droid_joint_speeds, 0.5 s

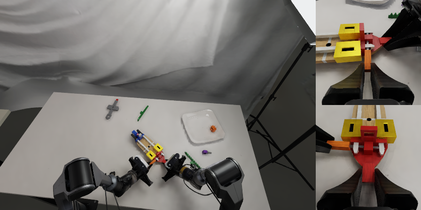R joints 29 109 -21 -24 -46 2, 267 -76 21, 50 62 -61, 78 -62 0, 18. L joints -60 110 -26 -24 -47 10, 241 11 38, 65 -54 -54, -67 -73 -9, 10. Camera -70 -37 919, 64 3 -77, 9 -100 3

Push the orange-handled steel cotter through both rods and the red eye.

[0.00, 0.00, 0.00, 0.00, 0.00, 0.00, 0.96, -0.13, 0.02, -0.06, -0.31, 0.00, 0.11, 1.00]
